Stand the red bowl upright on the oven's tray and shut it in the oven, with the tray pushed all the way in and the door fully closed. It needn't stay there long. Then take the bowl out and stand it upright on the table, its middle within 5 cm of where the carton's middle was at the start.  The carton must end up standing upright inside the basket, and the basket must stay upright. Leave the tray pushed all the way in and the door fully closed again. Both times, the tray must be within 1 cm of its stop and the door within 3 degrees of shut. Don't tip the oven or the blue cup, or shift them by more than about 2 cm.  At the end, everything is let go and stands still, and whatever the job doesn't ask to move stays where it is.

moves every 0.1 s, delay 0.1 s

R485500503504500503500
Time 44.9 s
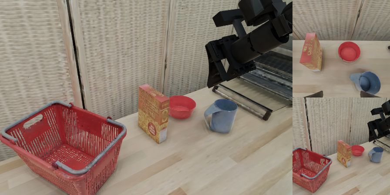C531 R548570387459566563583499555073

R470499506507499506500
R459500509510499509500
R455507510510500509500
R457516513509502509500
R457519515508503508500
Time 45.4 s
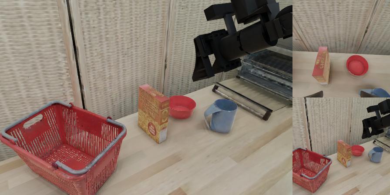C531 R533565388449552568580500560073

R457524516508503509500
R457525516509503509500
R460525514509503509500
R471521512506504506500
R476520511505504506500
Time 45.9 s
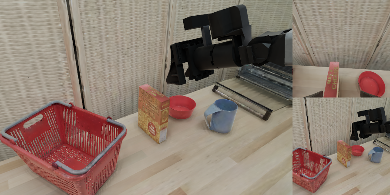C531 R517570392443536573579502561073

R480520510504504505500
R482524508503503504500
R484529505501502501500
R487529503500502500500
R490527502500502500500
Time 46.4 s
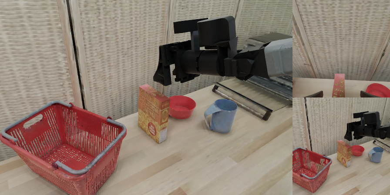C531 R510569395441525577580503560073

R491528501
R493529501499502499500
R493531501
R493532500498501498500
R496531499497501497500
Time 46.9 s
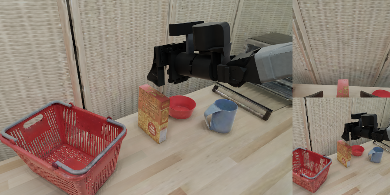C531 R506569396440519578580504561073

R499531499497501496500
R501530498496501496500
R501531498496501495500
R502533497495501494500
R502533497495501494500
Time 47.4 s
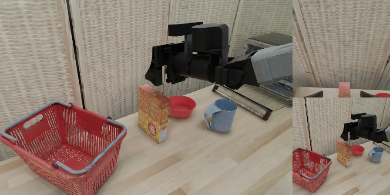C531 R505571397440518578579504561073

R502530497495501494500
R501518498497501497500
R501506499
hold
hold
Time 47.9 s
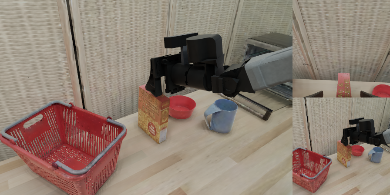C531 R505577396441523578580503560073

hold
R499508502499500498500
R498516505497501497500
R496524508496501495500
R495527509496501495500
R495523511496501495500
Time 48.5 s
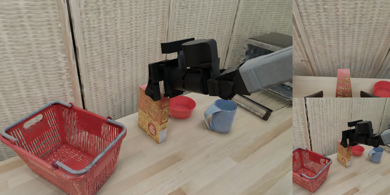C531 R505585397443530577581502559073

R495518512497502496500
R494514514498502497500
R493512515498502497500
R494502513
R495494511
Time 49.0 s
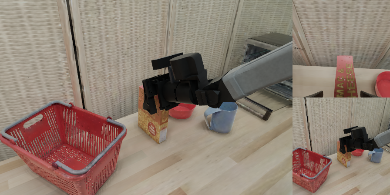C531 R503596398446538575581499559073

R497489510501501502493
R497488509501501502493
R497489509501501502487
R497489509501501502487
R499491508501501501487
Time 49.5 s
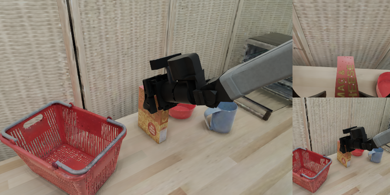C531 R502593400446536576581500558048

R501497505500501500487
R502503502499500499487
R502505499499500498487
R501505499499500498487
R501504499499499499493
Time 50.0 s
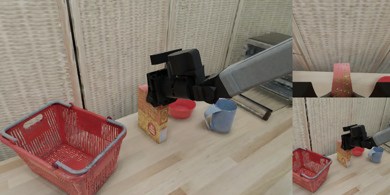C531 R502592401446535577582500557027

R501504498499499499487
R501504498499499499493
R501504498499499498493
R499488497502499501487
R497473496504498504493
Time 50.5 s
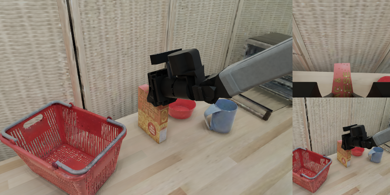C531 R502592401446535576582500558025

R494455493505496506493
R491438491506494508493
R486417488506490508490
R486423490507490508490
R485418487506487507490
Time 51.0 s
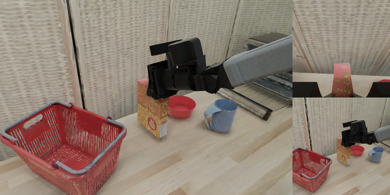C531 R499577401442532574579502561025

R483425479504484503490
R478424472502480500490
R473432466502480501490
R469448461502481500490
R466468456500481498490
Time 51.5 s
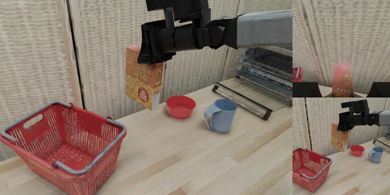C531 R492554397430529566569502572024

R475486466499485497490
R473495470499487497490
R471500470500488497490
R463496466501487499490
R469491468502488501490
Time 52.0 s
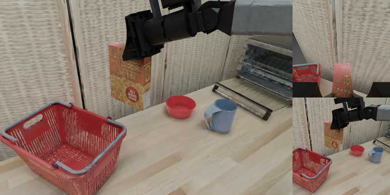C531 R481554386423535554558501582024

R469487469502488502490
R468485470502489503490
R462485467502488503490
R469488471502489503490
R469490469502489502490
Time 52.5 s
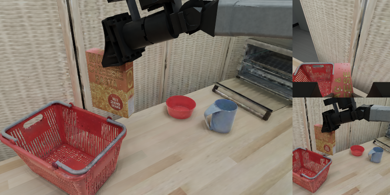C531 R469553376418536544548501588024

R468490469502489502490
R463488467502488502490
R470489469502489503490
R471490468501489502490
R472490471501489502490
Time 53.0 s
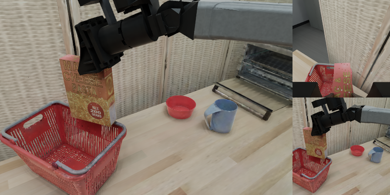C531 R458554367414538535538501593024

R470488472502490503490
R473490470502489502490
R480492473501491502490
R485495480501493502490
R490499485501494503490
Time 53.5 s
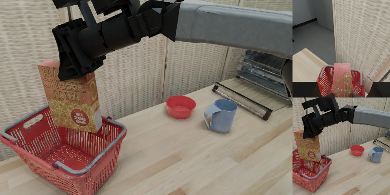C531 R450554361413539528531501595024

R491500487502495503490
R490501487502495504490
R489504487502495504490
R489503487502495504490
R487499487502495506490
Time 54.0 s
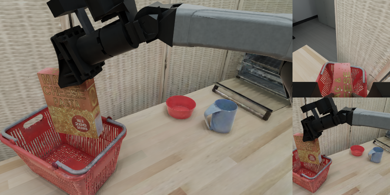C531 R451559360414542527530501595024

R487495487502495507490
R487494488502495507490
R488491488502496507490
R488489489502496507490
R489490489502496507490
